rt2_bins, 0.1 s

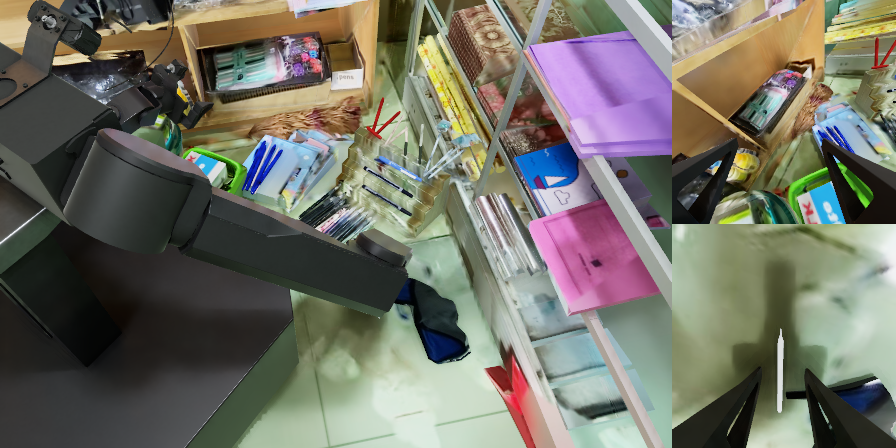R 363 -323 16, 7 13 -99, 90 -44 0, 49. L 435 230 291, 92 1 -39, -12 -94 -30, 99. Camera -190 -631 1181, 47 34 -81, 59 -81 0

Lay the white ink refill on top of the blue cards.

0 128 128 127 128 128 128 127 128 128 128 128 128 128 3
